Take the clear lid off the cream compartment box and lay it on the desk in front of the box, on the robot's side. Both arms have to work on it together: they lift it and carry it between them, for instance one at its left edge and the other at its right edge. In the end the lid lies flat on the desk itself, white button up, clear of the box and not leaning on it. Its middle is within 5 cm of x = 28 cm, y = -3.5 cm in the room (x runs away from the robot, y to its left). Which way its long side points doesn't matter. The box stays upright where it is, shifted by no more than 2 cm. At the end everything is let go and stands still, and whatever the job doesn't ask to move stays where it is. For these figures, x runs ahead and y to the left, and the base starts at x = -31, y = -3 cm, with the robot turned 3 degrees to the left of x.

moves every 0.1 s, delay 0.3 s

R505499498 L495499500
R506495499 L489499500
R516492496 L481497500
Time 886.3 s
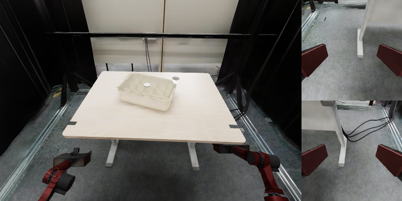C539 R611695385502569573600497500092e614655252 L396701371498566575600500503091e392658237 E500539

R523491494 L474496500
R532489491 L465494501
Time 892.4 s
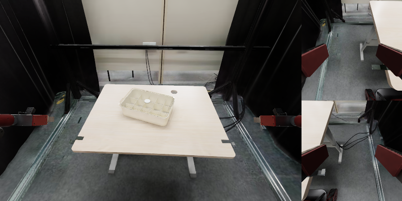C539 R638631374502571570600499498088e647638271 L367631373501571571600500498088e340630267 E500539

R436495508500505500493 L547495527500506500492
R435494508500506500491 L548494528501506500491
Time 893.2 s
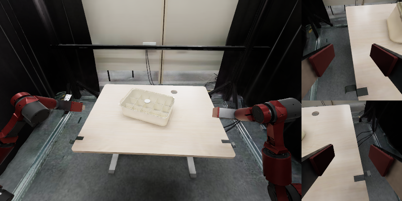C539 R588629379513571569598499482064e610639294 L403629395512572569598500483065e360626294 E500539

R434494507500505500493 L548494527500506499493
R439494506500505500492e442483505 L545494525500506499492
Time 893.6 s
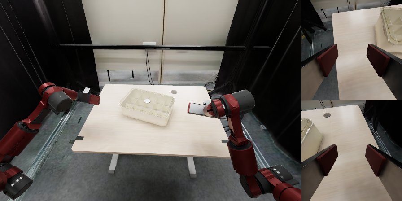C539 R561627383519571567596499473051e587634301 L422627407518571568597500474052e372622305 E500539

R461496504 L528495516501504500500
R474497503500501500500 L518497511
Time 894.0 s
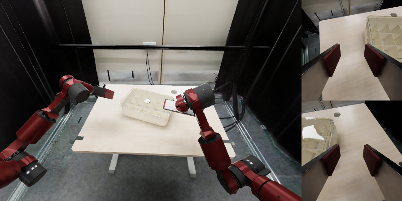C539 R539626384523572566594499467043e568627302 L438626416523571567595500468043e383617313 E500539

R497500499 L502499501
hold
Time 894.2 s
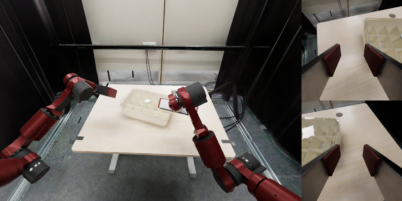C539 R534624386525571566594499466042e563625301 L442625418524571566594500466042e385615315 E500539

hold
hold
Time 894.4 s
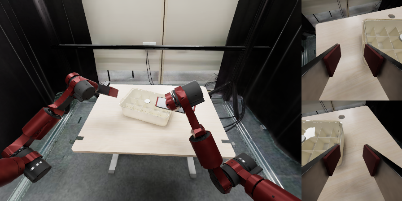C539 R533624386524571567594500466042e561624301 L442625418524571566594500466042e386615315 E500539

R502503505 L502502505
R504505511500501500500 L505504511
R508509520 L509508521
R510513527 L512511528
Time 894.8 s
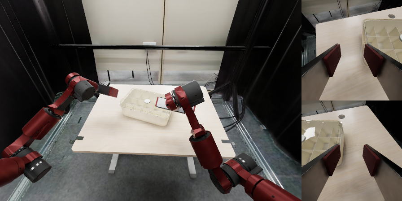C539 R533625386524571566594499466042e561624301 L443625419523571566594500466042e386614316 E500539

R511515527e501499501 L513512528
R510517525e499500499 L512513527500501500500
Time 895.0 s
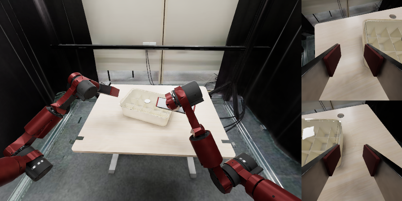C539 R534628390525572565594499466042e562624302 L444628423523571566594500466042e389613317 E500539

R506520519 L510516520
R504521515 L508518514
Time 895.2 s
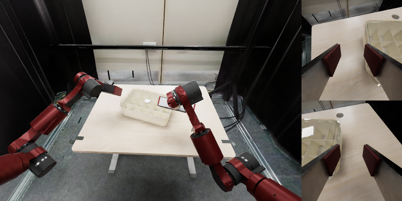C539 R536630395525571566594499465042e563624302 L446630428523571566594500466042e391611318 E500539

R502517509 L506517508
R500514505 L505513504
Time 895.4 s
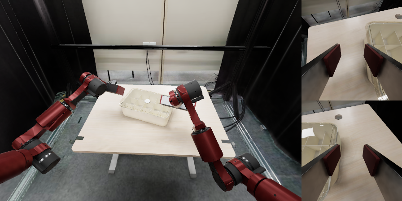C539 R538633400525571566594499465042e564624302 L448633433524571566594501466042e395609320 E500539

R497508504 L505508501
R496504503e491498496 L506504499
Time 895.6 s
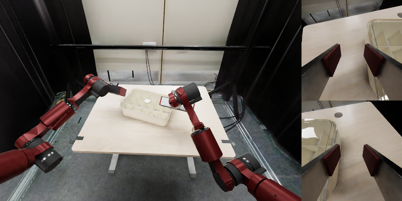C539 R539638403525571566594499466042e564625302 L450638436524571566594500466042e397608320 E500539

R495501502e489497496 L506501498
R493499501 L506500497
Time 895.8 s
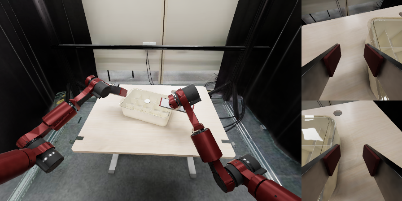C539 R539640403525571566594499465042e564625302 L451639437524571566594500466042e398608320 E500539

R494499502 L506500497
R495499502 L506500498
